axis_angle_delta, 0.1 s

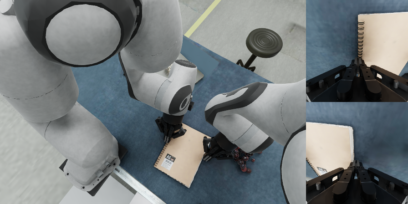R 216 -106 26, -48 13 -87, 11 -97 -20, 1. L 188 59 27, -47 -17 -87, 8 -99 15, 1. Camera 0 -6 802, 34 24 -91, 57 -82 -1

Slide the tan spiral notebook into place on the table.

right position: -0.2 -0.2 -0.5; rotation: 0.35 0.30 -0.89 1.5; gripper: 0.0
left position: 0.4 -0.4 -0.2; rotation: -0.86 -0.43 0.26 1.1; gripper: 0.0
